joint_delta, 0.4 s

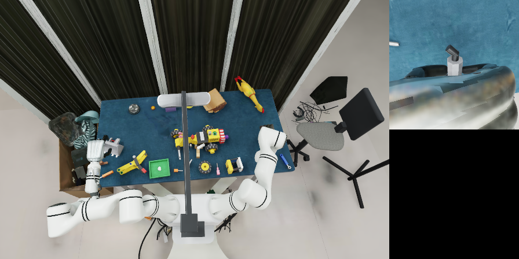R joints 65 -75 -34 -92 -11 65 -22, 417 -460 64, -2 -9 -100, 98 -18 -1, 21, tips -5 92 119, -20 112 147, -18 82 83, -33 77 73, -53 77 67. L joints 6 -61 -21 -97 95 75 2, 355 431 241, 58 -34 -74, 81 12 58, 43, tips -4 87 143, 13 125 161, 19 77 104, 39 77 99, 54 76 80. Camera -154 7 1356, 45 -3 -89, -6 -100 0

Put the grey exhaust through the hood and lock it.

R501570524456408463575479i500500500 L500500500500500500500507t500501499i500500500r500500500
